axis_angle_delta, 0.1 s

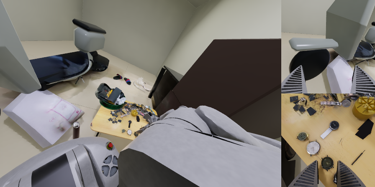R 101 -483 67, 28 0 -96, -4 -100 -1, 45. L 347 259 234, 94 -3 -34, 9 -94 32, 119. Base. Head -52 45. Camera 38 -29 653, 39 -77 -51, -66 -62 43

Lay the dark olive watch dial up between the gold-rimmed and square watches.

right position: -1.5 -0.9 2.7; rotation: -0.08 -1.00 -0.01 5.3; gripper: 8.0
left position: 0.0 0.0 0.0; gripper: 11.9
base: 0.0 0.0 0.0
